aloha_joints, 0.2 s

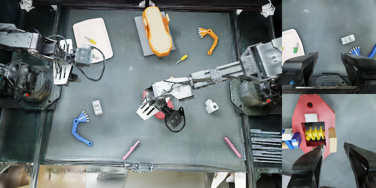R joints 11 20 -2 0 70 -123, -87 -23 85, 0 2 -100, -71 70 1, 35. L joints -2 -38 38 1 69 -2, 3 241 199, 0 -32 -95, -100 1 -1, 45. Camera -284 22 937, 28 0 -96, 2 -100 1
[-0.028, -0.671, 0.671, 0.023, 1.203, -0.033, 0.65, 0.196, 0.352, -0.035, -0.001, 1.214, -2.152, 0.50]

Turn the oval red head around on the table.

[-0.028, -0.671, 0.671, 0.023, 1.203, -0.033, 0.66, 0.200, 0.374, -0.019, -0.006, 1.204, -2.143, 0.50]
